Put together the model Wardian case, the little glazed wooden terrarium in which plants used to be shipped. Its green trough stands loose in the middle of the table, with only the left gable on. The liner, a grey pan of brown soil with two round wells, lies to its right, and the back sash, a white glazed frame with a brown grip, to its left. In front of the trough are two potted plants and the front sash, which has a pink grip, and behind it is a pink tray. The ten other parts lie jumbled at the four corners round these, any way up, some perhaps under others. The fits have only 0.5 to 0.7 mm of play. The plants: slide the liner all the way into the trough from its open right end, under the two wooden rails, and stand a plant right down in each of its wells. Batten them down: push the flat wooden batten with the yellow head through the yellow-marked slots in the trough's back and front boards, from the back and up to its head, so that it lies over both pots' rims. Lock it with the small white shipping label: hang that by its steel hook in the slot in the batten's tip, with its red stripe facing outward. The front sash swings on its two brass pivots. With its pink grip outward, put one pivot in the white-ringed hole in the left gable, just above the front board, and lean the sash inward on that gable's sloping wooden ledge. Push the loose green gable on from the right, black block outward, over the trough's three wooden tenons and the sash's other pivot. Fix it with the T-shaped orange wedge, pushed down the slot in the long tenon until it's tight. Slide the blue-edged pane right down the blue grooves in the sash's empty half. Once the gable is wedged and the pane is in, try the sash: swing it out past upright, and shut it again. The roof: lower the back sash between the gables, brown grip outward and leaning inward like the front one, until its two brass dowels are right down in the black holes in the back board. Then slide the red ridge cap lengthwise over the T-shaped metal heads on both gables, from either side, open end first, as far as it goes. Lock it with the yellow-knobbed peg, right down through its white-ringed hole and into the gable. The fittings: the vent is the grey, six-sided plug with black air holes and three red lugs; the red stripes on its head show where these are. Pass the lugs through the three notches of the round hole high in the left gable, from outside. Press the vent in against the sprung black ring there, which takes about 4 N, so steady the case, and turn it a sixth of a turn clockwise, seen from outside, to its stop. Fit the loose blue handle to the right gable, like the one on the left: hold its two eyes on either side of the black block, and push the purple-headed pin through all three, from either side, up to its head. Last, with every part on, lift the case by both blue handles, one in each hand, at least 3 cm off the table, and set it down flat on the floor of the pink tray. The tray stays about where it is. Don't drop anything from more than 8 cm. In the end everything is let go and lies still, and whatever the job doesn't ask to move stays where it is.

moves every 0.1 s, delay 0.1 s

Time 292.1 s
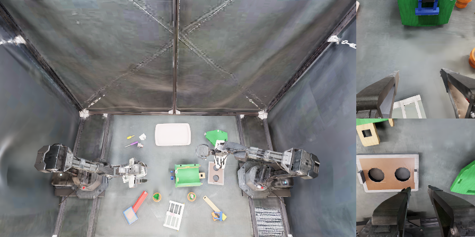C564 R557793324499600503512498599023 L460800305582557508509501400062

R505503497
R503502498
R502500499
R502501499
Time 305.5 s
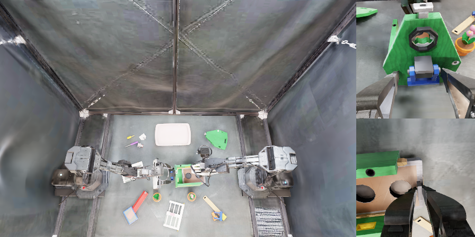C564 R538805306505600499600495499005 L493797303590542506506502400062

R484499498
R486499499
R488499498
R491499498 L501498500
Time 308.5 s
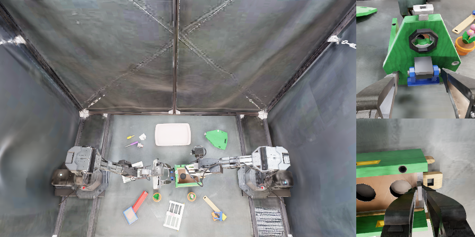C564 R531804306505600499600495499005 L493797303590542506506502400062

R472500502 L475501502
R500500500500500500496 L500500500
R500500500 L500500500500500500500
R502500500
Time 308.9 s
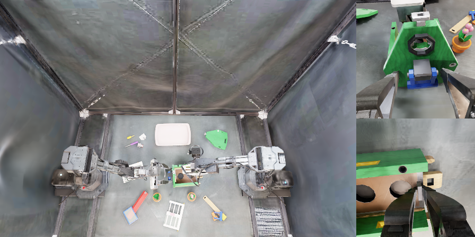C564 R529805306507600499600493499005 L490795303591541506505502400062

hold
hold
R500500500500499501514
R500500499500499501510
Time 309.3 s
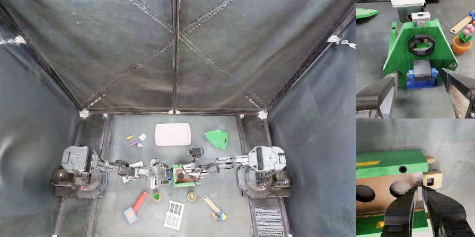C564 R529805306507600499600493499007 L490795303591541505505502400062

R500500499500499501507
L498503500
R502499500 L499503500
R502499500 L498504500
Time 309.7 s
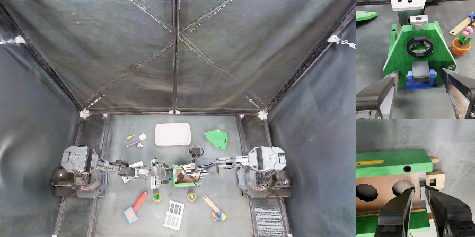C564 R528805306506600499600494500014 L491795303592540505505502400062

R500496500 L489502500
R498494500 L480499500
R493494500 L474496500500500503500
R488494500 L473495502500499505500
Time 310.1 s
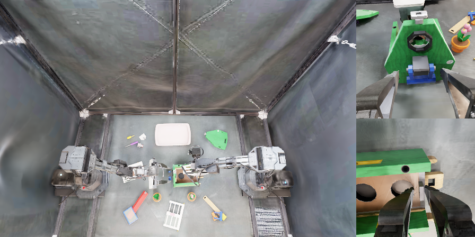C564 R528804306507600499600493500014 L487794303591540505505502400062

R484496500 L477497504501499508500
R483497500 L480499505501499510500
R482498500 L482500505501499511494
R482497500 L483500506501499512494
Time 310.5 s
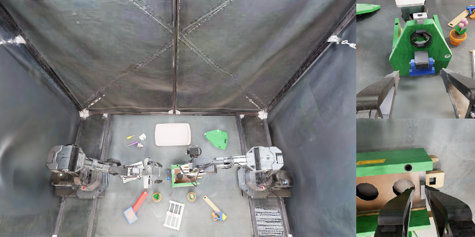C564 R525804306507600499600493500014 L481791303588547506505503400061

R481497500 L481499508501499513494
R481497500 L479497509500499514500
R482497500 L473492509500498516495
R482497500 L470490507499500518500
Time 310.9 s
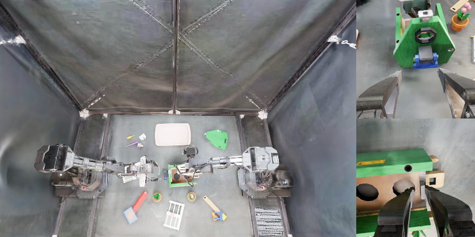C564 R520804306507600499600493500014 L473789305578562507504506400053

R486497499 L477493506500498513500
R486497499 L474493506501498514500
R486497499 L468489506503500516500
R486497500 L471490504501501514500
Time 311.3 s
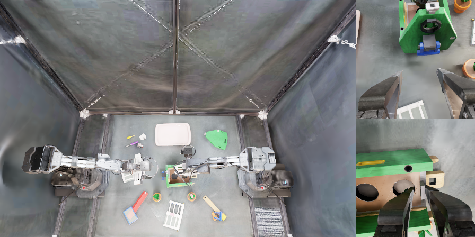C564 R518804306508600499600492500015 L465785306568573507505505400051

R486497500 L469490503500500513500
R486497499 L466489503499500514500
R486497500 L465487502499500514500
R489496500 L464487501498500513500
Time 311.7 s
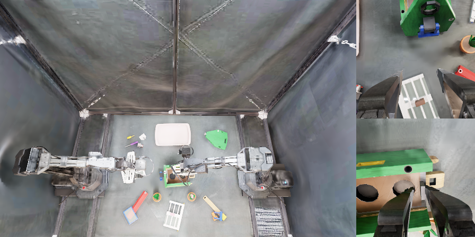C564 R515804306508600499600492501015 L454781307556583506502506400051

R491496500 L466489499498500512500
R493496499 L470491499498500511500
R493496499 L476493499499501509500
R494497500 L483495500499500507500
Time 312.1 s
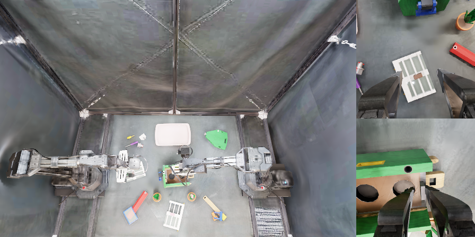C564 R514804306508600499600492501015 L442776306544590504501504400051

R494497499 L486496500499500506500
R495497500 L488497501499500505500
R496498500 L489498501499500505500
R498499500 L491498501499500505500
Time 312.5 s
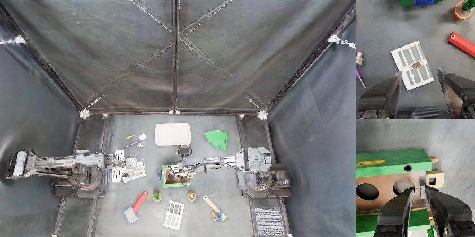C564 R513803306506600499600494501015 L438774306540592503500503400051

L492498500500500504500
L492498500500500504500
L492497500499500504500
L494498499499500504500
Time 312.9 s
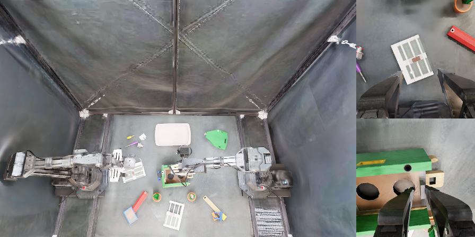C564 R513803306506600499600494500015 L435773305537593503500503400051

L497500500
hold
hold
hold
